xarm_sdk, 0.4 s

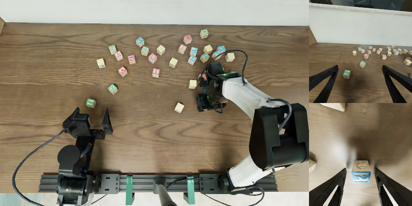R 310 -204 19, -1 0 -100, 17 -99 0, 61. L 242 237 170, 99 -5 -14, -4 -100 6, 100. Camera 63 34 787, 32 -2 -95, 0 -100 2
right.set_servo_cartesian([310.2, -204.5, 19.3, 180.0, 0.8, 9.9])
right.set_gripper_position(512)
left.set_servo_cartesian([242.3, 236.9, 170.1, 155.3, -81.2, 22.0])
left.set_gripper_position(844)

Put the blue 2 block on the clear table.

right.set_gripper_position(151)
left.set_servo_cartesian([242.3, 236.9, 170.3, 155.3, -81.2, 22.1])
